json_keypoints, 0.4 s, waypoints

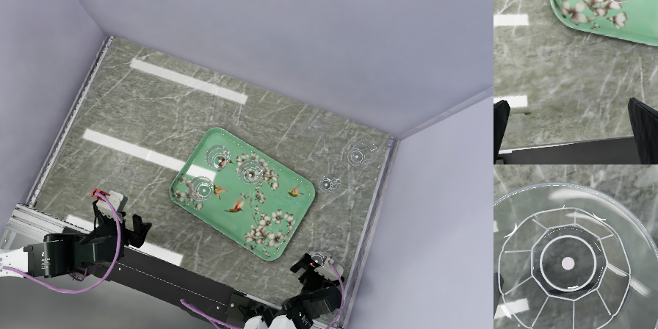R 218 -430 33, 73 -15 -67, -22 -98 -2, 86. L 168 129 216, 68 -14 -71, 0 -98 20, 86. Camera 281 -163 1121, 16 6 -99, 35 -94 0
{"right": {"points": [130.4, -412.5, 113.0, 229.3, -378.4, 33.6, 206.2, -482.2, 31.6]}, "left": {"points": [86.3, 146.3, 301.3, 168.6, 77.1, 226.1, 168.3, 181.4, 205.0]}}

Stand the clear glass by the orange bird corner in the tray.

{"right": {"points": [135.1, -416.9, 112.3, 234.7, -381.3, 34.5, 214.9, -485.8, 34.1]}}
